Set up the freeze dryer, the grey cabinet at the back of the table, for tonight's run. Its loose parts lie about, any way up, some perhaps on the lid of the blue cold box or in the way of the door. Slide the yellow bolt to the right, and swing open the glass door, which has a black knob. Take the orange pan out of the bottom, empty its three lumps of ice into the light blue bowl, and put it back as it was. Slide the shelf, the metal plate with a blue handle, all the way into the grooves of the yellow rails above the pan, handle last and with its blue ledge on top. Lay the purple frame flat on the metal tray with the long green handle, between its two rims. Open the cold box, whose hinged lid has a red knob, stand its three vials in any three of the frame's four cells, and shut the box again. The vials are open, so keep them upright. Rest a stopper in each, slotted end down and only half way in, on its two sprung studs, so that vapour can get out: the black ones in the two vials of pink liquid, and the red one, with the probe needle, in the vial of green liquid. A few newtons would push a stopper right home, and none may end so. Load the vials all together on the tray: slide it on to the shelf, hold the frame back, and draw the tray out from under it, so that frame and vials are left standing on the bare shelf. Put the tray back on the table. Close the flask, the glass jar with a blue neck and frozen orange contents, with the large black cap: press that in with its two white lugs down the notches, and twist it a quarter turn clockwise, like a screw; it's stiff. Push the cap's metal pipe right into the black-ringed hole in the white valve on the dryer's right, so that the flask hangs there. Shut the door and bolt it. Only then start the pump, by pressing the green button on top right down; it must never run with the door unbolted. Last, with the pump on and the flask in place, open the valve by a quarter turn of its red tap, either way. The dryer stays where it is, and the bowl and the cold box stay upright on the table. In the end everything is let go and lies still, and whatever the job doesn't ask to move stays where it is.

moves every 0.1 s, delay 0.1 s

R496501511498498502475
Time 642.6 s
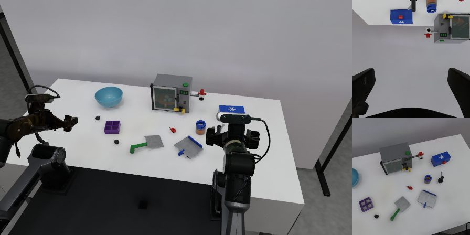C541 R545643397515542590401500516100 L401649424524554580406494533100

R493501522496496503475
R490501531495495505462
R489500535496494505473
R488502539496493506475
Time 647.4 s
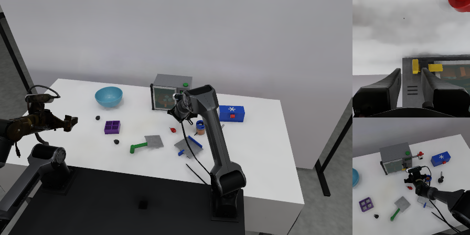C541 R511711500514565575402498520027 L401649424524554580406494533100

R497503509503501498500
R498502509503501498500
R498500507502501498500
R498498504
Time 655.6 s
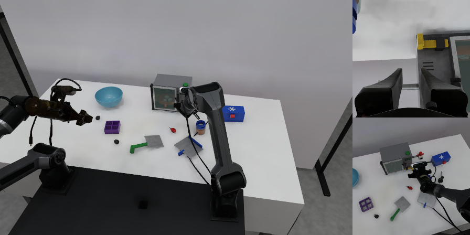C541 R522697501517558580403495524023 L416656435538575555416503554084

R519474496505504500500 L526502521496507498492
R521472495505505501500 L530504524496507498492
R526468494506506501500 L535506528495508498495
R521475495505504500500 L527502523497505498500
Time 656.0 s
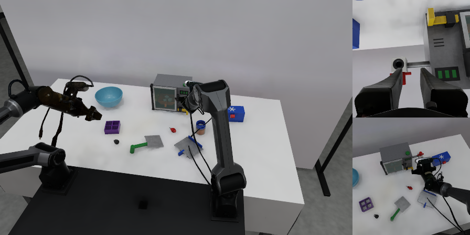C541 R527687501519554582404492528023 L424658442542578546421508560077

R526480495504506500500 L528503523498504497492
R532483493503507500500 L531504525499504497492
R539481493503508500500 L535507529499505497500
R531486494503507500500 L527503523500504497500
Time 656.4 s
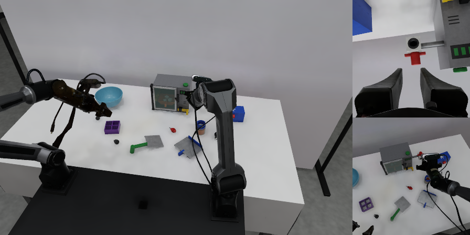C541 R536680500524550583406490534023 L433661449546579540424511564069

R533492494501507500500 L527503523501503497492
R536498492500508500500 L530505524501503497492
R544499491500509500500 L535507529502503497500
R533501492499507500500 L527504523502502497500
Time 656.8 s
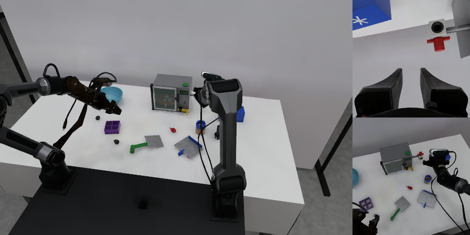C541 R548676499531549581410489541023 L442664456549579537427514567062

R533501493500507500500 L527504524503501497492
R535502493500508500500 L530506525504501497492
R542503492499510500500 L535508529505501497500
R533503493499507500500 L526505523504500498500
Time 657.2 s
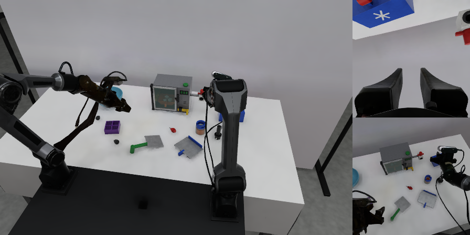C541 R559676497538549578414488549023 L451667463551578537429514569054

R534502493500508500500 L526504524505500498492
R536502493500508500500 L529505526506499498492
R542501493500509500500 L534507530507499498495
R532501494500507500500 L526505523505499498500
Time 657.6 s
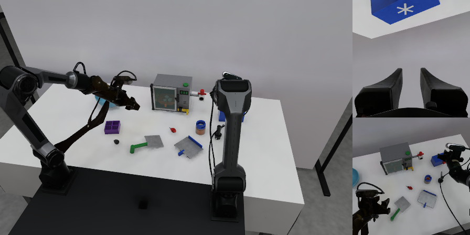C541 R571676495545549574419488557023 L459670470552575540429511570047

R532501495501507500500 L526505524506499498492
R535503495500508500500 L529506525507498498492
R542503495501509500500 L534508529508498498500
R532504496500507500500 L525505523507498499500
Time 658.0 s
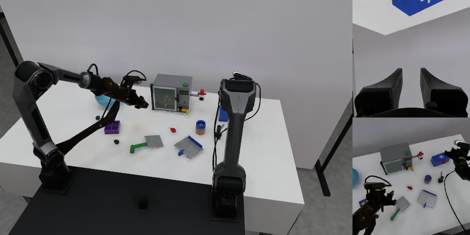C541 R583675494552548571425487564023 L468673477552572545429508570039

R530505496500507500500 L525505524507498498495
R530505496500507500500 L528506526508497498495
R536505495501508500500 L534507530509497497500
R528505496500506500500 L525504522507497497500
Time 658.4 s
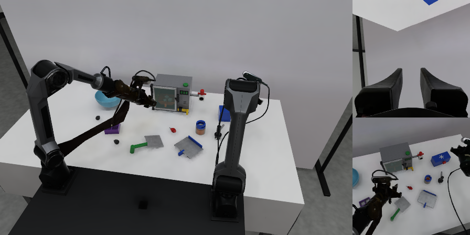C541 R593675492557547567430486570023 L477677484552569551428503569035

R522505496500505500500 L525504523508497497500
R518504498500504500500 L528505525509497496500
R519505498500504500500 L534507529511496496500
R515505498500503500500 L525504522508497496500
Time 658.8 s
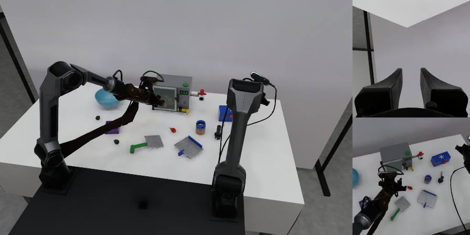C541 R600675491561546564434485573023 L486680491552563557426500567035

R508506498 L523503520508497497500
R503506500 L521502520508496497500
R500505501 L522502520508497497500
R500505501 L519502517507497497500
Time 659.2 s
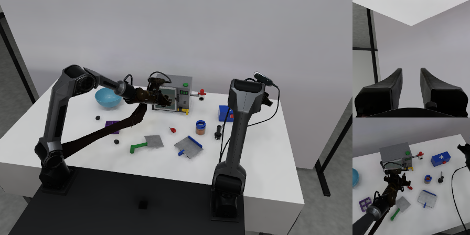C541 R602675491562546564435485574023 L493683497552557563424497565035

R500505501 L514501513506497497500
R500504500 L512499511506497498500
R500502500 L510499510505497498500
L509498510504498498500
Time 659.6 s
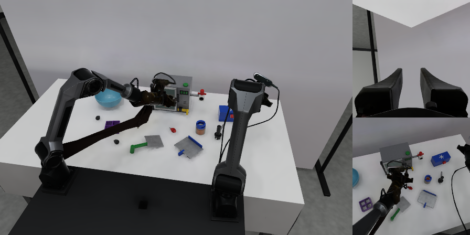C541 R602676491561547563435485574023 L497684500552553567423495564035

L508499509504498498500
L508499509504498498500
L508499508504498498500
L507498507504498499500
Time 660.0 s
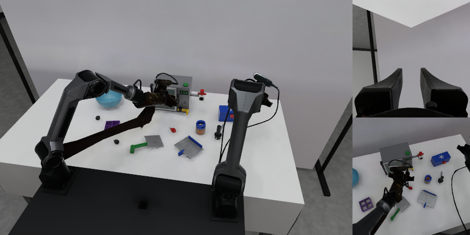C541 R602676491561547563435485574023 L499685502552551569422494562035

L505497505503499499500
L502497504
L501496503
L501496503
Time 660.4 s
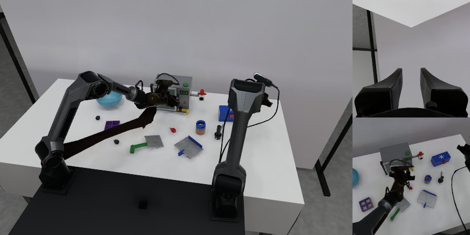C541 R602676491562547563435485574023 L500685503551550570422494562035

L501497503
L501497503
L501498501
hold
hold
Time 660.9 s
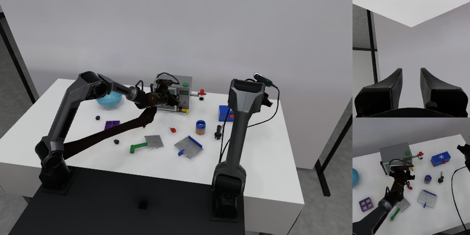C541 R602676491562547563435485574023 L500685503551549571421493561035

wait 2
L504503505
L506506510
L507507512
L504508511
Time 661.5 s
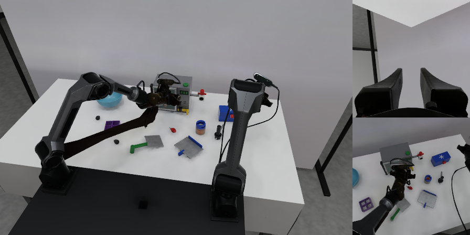C541 R602676491562547563435485574023 L503685505552547571421494561035

L503508509
L502509508
L501508507
L500508507
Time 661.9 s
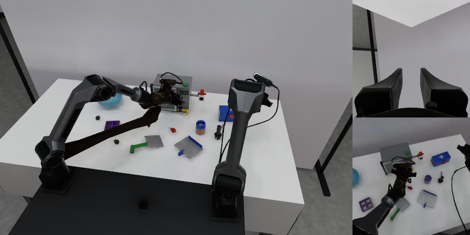C541 R602676491562547563435485574023 L505687508552547571422493562035

L501508507
L501508507
L499507505
L498506503
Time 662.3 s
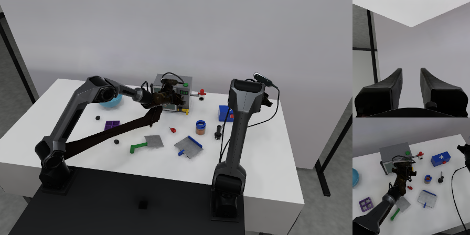C541 R602676491562547563435485574023 L506688510552547571422493562035

L497504501
L497504501
L497504501
L497504501
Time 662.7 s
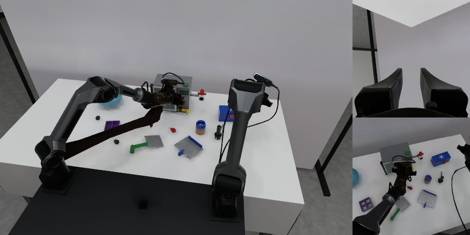C541 R602676491562547563435485574023 L506688510552547571422493562035

L498503501498499501495
L498502500499499500495
L500500500500500500492
L500500499500500500492
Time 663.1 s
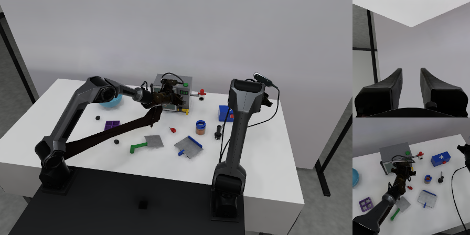C541 R602676491562547563435485574023 L505689510551549571421493561028

L500500499500500500492
L500500500500500500492
L500500500500500500492
L500500499500500500492
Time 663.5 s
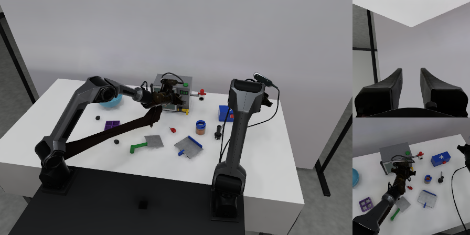C541 R602676491562547563435485574023 L505689511551549571421493561016

L500500499500500500493
L500501499500500500494
L500500499500500500495
L500500499500500500495
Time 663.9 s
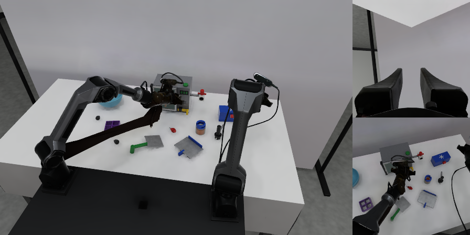C541 R602676491562547563435485574023 L505689511551549571421493561015

L500500499500500500506
hold
hold
hold
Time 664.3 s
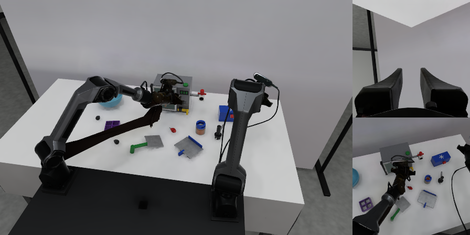C541 R602676491562547563435485574023 L505689511551549571421493561015

L496501489
L491501479
L486502473
L483502472
L481502473
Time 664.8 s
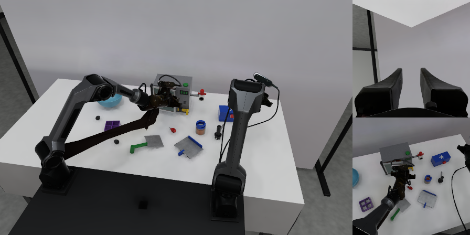C541 R602676491562547563435485574023 L501689503551549571421493561015

L479502474
L476502476
L474502478
L472502481
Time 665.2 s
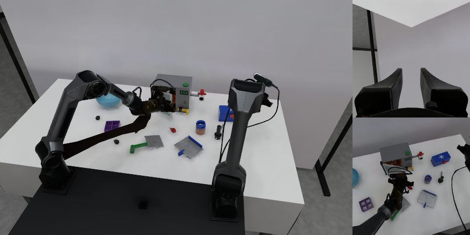C541 R602676491562547563435485574023 L493689495551549571421493561015

L471502483
L470502486
L469502488
L467502491
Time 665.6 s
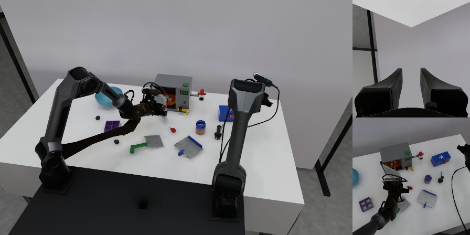C541 R602676491562547563435485574023 L483689490551548571421493561015

L466502493
L466502496
L466502498
L466502500
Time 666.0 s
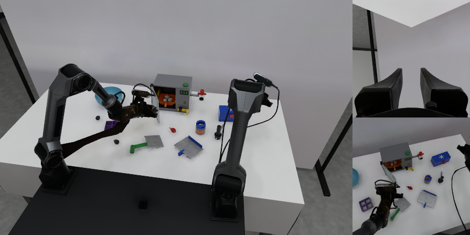C541 R602676491562547563435485574023 L472689487551548571421493561015

L466502502500501501500
L466502505
L466502508
L466502511
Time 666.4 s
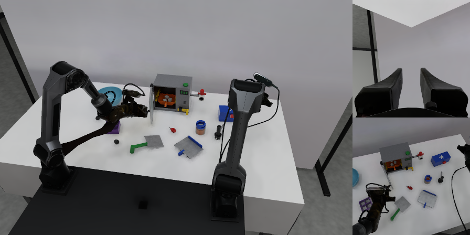C541 R602676491562547563435485574023 L461689489551548571422493562015

L466502514
L467502517
L468501519
L470501522
